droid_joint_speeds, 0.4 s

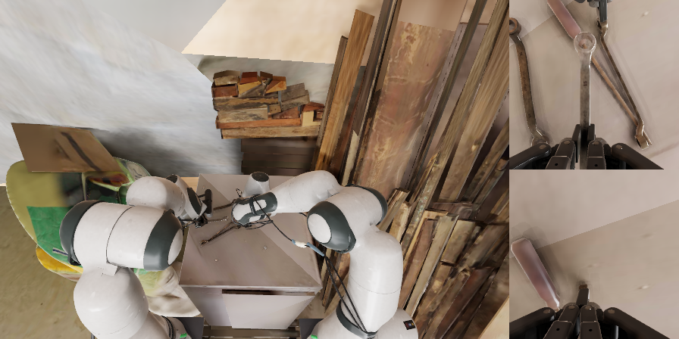R joints 10 32 23 -121 6 152 89, 464 53 35, -11 23 -97, -90 -43 0, 1. L joints -39 12 29 -145 -45 153 112, 459 221 70, 5 -24 -97, -99 -14 -1, 11. Camera -61 11 1107, 63 -2 -78, 1 -100 3

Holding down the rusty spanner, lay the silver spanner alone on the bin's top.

[0.00, 0.00, 0.00, 0.00, 0.00, 0.00, 0.00, 1.00, 0.00, 0.00, 0.00, 0.00, 0.00, -0.01, 0.00, 1.00]
